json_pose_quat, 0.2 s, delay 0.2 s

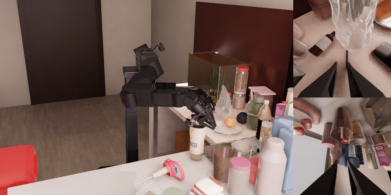R 315 -757 265, 59 -39 -70, 55 83 0, 25. L 626 29 16, 52 -60 -60, -76 -65 0, 26. Base. Camera -207 -2018 896, 15 93 -34, 99 -16 0
{"right": {"position": [0.315, -0.757, 0.265], "rotation": [0.368, 0.267, 0.884, -0.111], "gripper": 0.025}, "left": {"position": [0.626, 0.029, 0.016], "rotation": [0.183, 0.814, -0.373, 0.405], "gripper": 0.026}, "base": [0.000, 0.000, 0.000]}

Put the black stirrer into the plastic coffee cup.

{"right": {"rotation": [0.367, 0.267, 0.884, -0.111], "gripper": 0.026}, "left": {"position": [0.626, 0.025, 0.016], "rotation": [0.184, 0.812, -0.374, 0.408], "gripper": 0.020}, "base": [0.000, 0.000, -0.001]}
